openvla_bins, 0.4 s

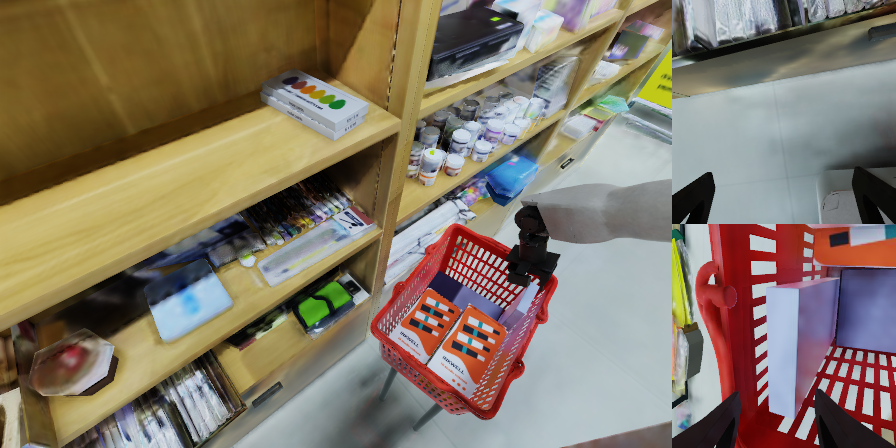R 504 154 857, 25 84 49, -70 -19 69, 46. L -294 619 683, -33 28 90, 86 -30 41, 83. Base. Head -34 50. Camera 373, 0 -64 -77

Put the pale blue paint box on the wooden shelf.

132 127 138 137 126 132 131 128 128 128 128 128 128 234 128 128 128 128 128
